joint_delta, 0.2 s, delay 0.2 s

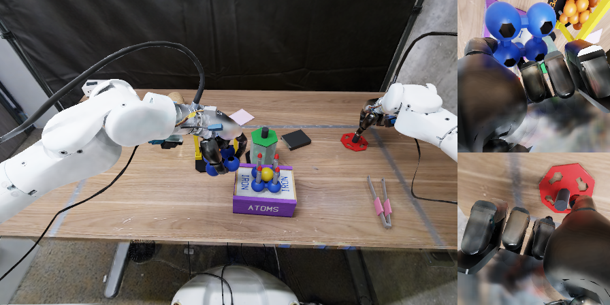R joints -19 -49 -42 -77 -35 -25 37, 670 -430 61, 0 1 -100, -84 55 1, 38, tips -24 -136 242, -22 -187 243, -3 -138 146, 20 -138 142, 36 -148 131. L joints 39 55 34 -142 36 11 -50, 400 28 199, -5 -10 -99, 87 -49 1, 35, tips -31 145 230, -32 190 231, -6 148 137, 11 154 131, 27 162 117. Camera 30 23 631, 68 1 -73, 1 -100 -1

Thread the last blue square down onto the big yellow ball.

R500500500500500500500502t500499500i500500500m500500500 L386399599561539448449486t500499500i500499500m500500500r500500500
